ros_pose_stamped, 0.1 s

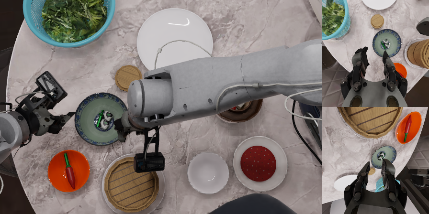R 406 15 151, 1 31 -95, 34 89 29, 33. L 533 132 171, 19 -64 -74, -97 -25 -3, 40. Camera 225 19 1153, 20 -10 -98, -46 -89 0
right_pose: {position: {x: 0.4063, y: 0.0146, z: 0.1506}, orientation: {x: -0.169, y: -0.973, z: -0.155, w: 0.020}}
right_gripper: {position: 0.0333}
left_pose: {position: {x: 0.5330, y: 0.1315, z: 0.1707}, orientation: {x: 0.734, y: -0.575, z: 0.294, w: 0.209}}
left_gripper: {position: 0.0398}

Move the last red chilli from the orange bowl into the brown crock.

right_pose: {position: {x: 0.3993, y: 0.0887, z: 0.1396}, orientation: {x: -0.133, y: -0.976, z: -0.174, w: -0.011}}
right_gripper: {position: 0.0341}
left_pose: {position: {x: 0.5336, y: 0.1323, z: 0.1705}, orientation: {x: 0.734, y: -0.577, z: 0.293, w: 0.207}}
left_gripper: {position: 0.0401}
